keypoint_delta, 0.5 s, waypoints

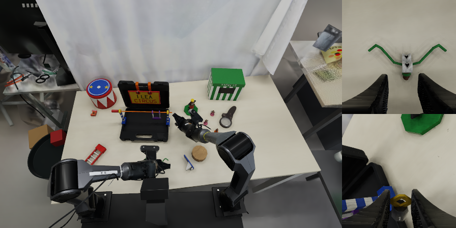R 55 863 503, -23 70 67, 66 62 -43, 23. L -85 851 263, -1 93 36, 100 2 -1, 34. Camera 950, 0 84 54, 100 0 0

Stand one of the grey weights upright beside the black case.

R504494481527492513529465538 L504499499508500499499501502
